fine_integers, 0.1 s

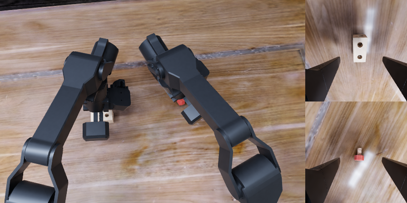R 457 -117 56, 14 -25 -96, -89 -45 -2, 86. L 433 122 56, 0 14 -99, -100 2 1, 86. Camera 157 -4 766, 38 -4 -92, -11 -99 -1
45741,-11699,5611,25312,-15630,3893,8600,43295,12235,5579,-21301,21717,1542,8569

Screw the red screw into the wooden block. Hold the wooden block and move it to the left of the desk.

45816,-11216,4735,24858,-16015,3787,8600,43294,12236,5571,-21299,21724,1555,8600
